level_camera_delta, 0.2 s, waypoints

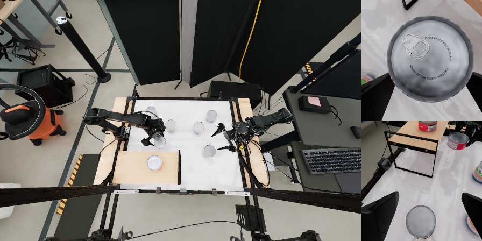R 208 784 210, -77 58 -26, -32 0 95, 79. L -163 899 256, 29 91 -29, -70 0 -71, 78. Camera 1023, 0 91 41, 100 1 0

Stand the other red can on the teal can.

R500500500500500500501 L496428488500495499484
